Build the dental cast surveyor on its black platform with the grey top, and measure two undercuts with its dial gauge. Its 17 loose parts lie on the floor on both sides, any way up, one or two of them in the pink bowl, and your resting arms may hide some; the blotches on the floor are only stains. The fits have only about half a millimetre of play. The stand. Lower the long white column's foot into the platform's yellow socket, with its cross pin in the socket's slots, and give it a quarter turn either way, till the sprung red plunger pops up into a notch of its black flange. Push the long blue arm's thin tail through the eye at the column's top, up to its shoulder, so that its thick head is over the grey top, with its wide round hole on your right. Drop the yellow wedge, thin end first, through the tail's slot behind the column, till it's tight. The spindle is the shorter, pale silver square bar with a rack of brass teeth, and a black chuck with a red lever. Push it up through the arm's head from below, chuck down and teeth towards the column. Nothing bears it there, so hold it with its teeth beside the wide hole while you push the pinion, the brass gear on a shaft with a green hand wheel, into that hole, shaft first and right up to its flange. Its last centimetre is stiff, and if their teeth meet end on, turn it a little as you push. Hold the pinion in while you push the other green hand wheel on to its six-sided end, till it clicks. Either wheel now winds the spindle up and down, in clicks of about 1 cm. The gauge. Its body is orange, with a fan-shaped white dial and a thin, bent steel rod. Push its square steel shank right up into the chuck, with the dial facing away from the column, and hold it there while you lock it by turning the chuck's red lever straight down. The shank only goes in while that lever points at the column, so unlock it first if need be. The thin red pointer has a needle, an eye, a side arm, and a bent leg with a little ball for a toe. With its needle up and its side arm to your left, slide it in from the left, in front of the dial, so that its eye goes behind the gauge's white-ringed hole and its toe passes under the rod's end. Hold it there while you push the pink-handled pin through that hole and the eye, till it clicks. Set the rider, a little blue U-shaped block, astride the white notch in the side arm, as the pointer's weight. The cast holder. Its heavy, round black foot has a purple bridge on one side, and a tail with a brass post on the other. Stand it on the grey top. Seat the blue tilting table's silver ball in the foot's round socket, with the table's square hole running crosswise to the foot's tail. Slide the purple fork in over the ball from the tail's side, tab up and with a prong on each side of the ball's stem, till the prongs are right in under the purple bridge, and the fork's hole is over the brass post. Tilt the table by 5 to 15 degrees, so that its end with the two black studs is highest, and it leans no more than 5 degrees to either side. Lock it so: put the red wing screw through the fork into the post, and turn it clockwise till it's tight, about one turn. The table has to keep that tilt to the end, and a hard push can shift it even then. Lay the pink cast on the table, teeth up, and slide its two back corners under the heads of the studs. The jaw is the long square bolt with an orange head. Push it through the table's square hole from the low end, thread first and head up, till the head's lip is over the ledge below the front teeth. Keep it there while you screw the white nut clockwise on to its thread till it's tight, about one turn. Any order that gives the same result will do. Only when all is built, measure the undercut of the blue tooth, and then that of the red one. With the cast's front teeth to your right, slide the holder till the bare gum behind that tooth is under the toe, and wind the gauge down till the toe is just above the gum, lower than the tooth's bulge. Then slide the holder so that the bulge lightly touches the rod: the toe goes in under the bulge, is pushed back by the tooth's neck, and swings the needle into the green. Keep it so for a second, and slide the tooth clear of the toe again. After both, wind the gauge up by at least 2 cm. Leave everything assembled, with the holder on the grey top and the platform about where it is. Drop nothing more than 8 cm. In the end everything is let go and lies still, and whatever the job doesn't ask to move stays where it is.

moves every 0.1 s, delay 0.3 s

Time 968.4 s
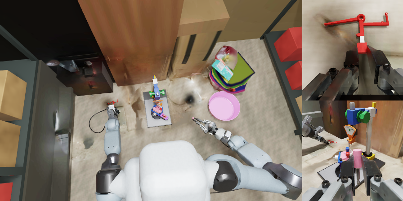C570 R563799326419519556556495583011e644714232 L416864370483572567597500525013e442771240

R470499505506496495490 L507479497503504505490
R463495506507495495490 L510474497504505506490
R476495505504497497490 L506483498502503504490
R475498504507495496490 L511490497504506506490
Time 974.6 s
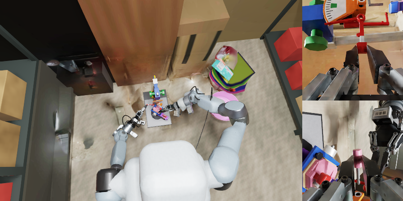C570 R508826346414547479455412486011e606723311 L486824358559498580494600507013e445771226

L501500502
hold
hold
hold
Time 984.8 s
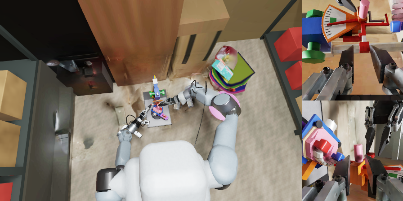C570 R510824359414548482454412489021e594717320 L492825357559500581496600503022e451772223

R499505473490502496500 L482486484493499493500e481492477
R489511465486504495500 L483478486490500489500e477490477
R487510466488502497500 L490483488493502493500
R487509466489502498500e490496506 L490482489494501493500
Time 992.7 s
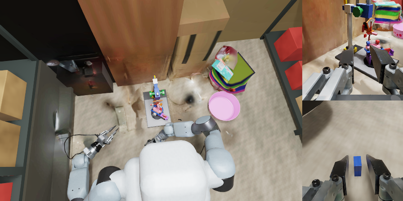C570 R475862272430548447439499579025e577751301 L438797311566512574575500434022e409740186

R504502501
R503502501
R503502501
R503502501
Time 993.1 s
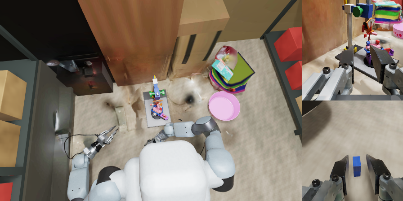C570 R476863273430548448440499580025e577752300 L438797311566512574575500434022e409740186

R503502501
R503502501
R503501501
R502501501
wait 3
R500500500500500500475
R500500500500500500475
R500500500500500500484
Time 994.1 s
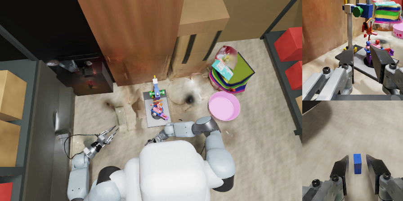C570 R476863273430549448440499580025e578752300 L438797311566512574575500434022e409740186

R500500500500500500492
R500500500500500500492
R500500500500500500492
hold
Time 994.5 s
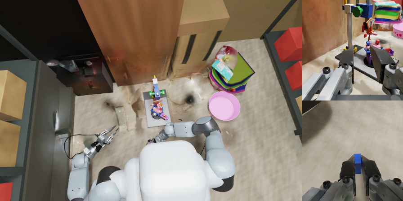C570 R476863273430549448440499580009e579751301 L438797311566512574575500434022e409740186

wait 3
R500484500
R500469500
R500457509500505501492
R501454515500511502492
R503465520500515502492
R503476523500518502492
R504482524500519501492
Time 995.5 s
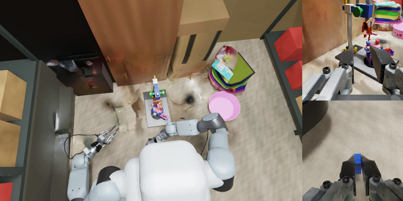C570 R478850277426550454447499585009e589745303 L438797311566512574575500434022e409740186

R506485524500519501492
R505485523500519501492
R505485524500520501492
R505485523500519501492
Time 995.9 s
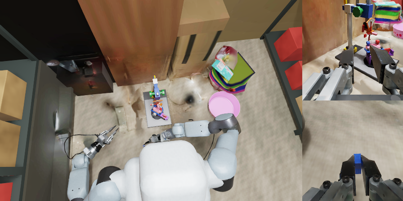C570 R479843286417549473468498595009e602740301 L438797311566512574575500434022e409740186

R505485523499519501492
R505485524499519501492
R506485524500519501492
R505486524500520501492
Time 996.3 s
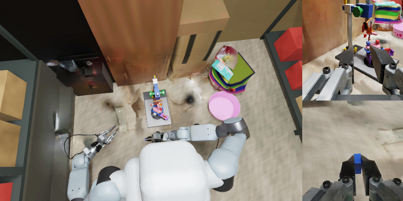C570 R482838297413549498496497600009e611738295 L438797311566512574575500434022e409740186

R505486524500520501492
R505486524500519501492
R506486525500519501492
R506486525500519501492
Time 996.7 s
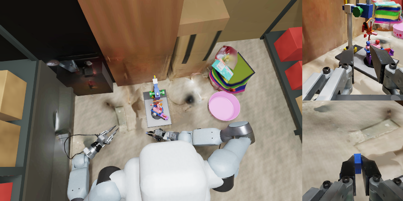C570 R485833309416548524525497597009e616738289 L438797311566512574575500434022e409740186

R506486524500519502492
R506486524500519502492
R504486523499519501492
R503485524500519501492
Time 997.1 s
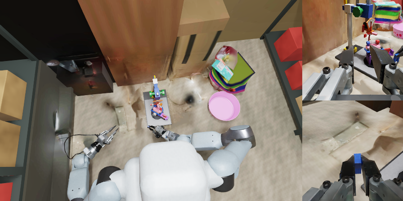C570 R488829320426548547552496586009e617740285 L438797311566512574575500434022e409740186

R503485524500519502492
R504487524500519502492
R504486525500519501492
R504486525500519501492
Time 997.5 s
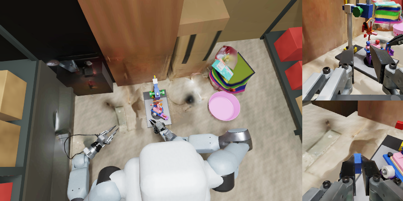C570 R491824331442547566574497567009e615745282 L438797311566512574575500434022e409740186

R504485525500519501492
R505488524500519501492
R504489522500516501492
R503493516500512501492
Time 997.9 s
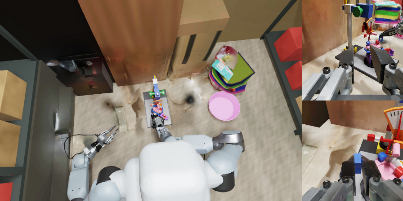C570 R494818342462546580590497544009e607751280 L438797311566512574575500434022e409740186

R502497515501507500492
R500501512500504500492
R501502512500503500492e493505496
R500499511500503500492e494505495
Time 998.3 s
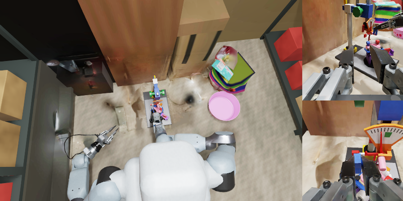C570 R496815350479546586597498525009e599757280 L438797311566512574575500434022e409740186

R500501508
R500501507500502501492
R500501508
R499500508500502500492
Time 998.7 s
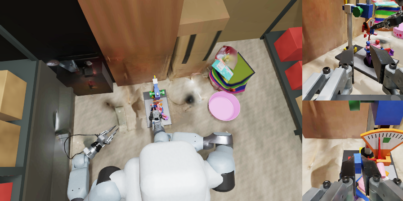C570 R496815354483546587598497521009e596758279 L438797311566512574575500434022e409740186

R499499506
R499498503
R500499502e499502496
R500499501e499502496
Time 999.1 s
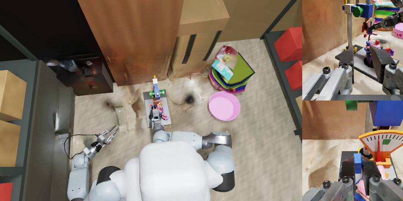C570 R496816356485546587598498519009e595759279 L438797311566512574575500434022e409740186

hold
hold
hold
R498499500
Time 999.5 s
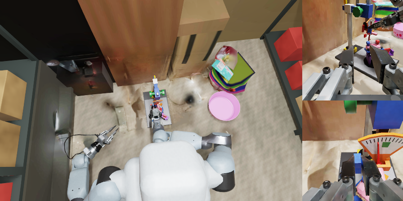C570 R496816357485546588598497518009e595759279 L438797311566512574575500434022e409740186

hold
hold
hold
hold
R500500503
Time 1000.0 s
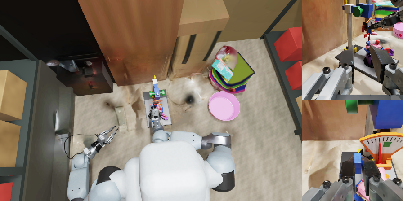C570 R496816357485546587598498518010e594759279 L438797311566512574575500434022e409740186

R500500506500499501492
R500501508
R502500510501499501492
R502500508
R504500505
R502500502
R502500502
